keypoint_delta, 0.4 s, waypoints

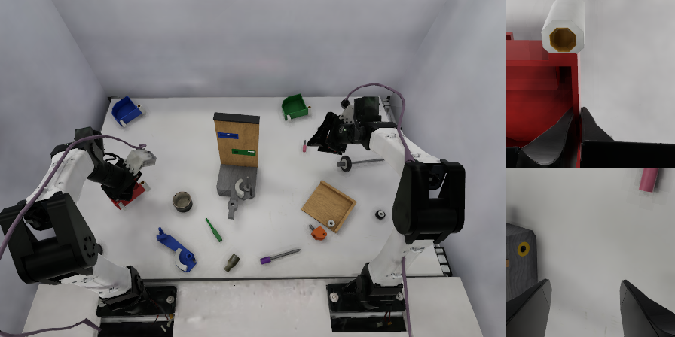R 207 734 546, -50 68 53, 79 61 -3, 45. L -359 770 379, 27 94 20, 69 -4 -72, 3. Camera 852, 1 85 53, 100 -1 0

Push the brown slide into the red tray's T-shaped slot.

R521519507534506529541474547 L500500500497499504503499498
